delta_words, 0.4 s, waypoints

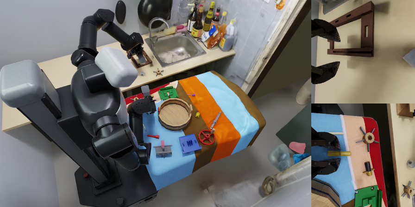R -66 1120 731, -12 88 46, 97 0 26, 23. L -188 1088 1234, -23 87 44, -89 0 -46, 56. Camera 1146, 0 82 57, 100 0 0

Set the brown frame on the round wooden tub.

R close 1 L left 11 down 40 away 21 tipaway 0 close 11
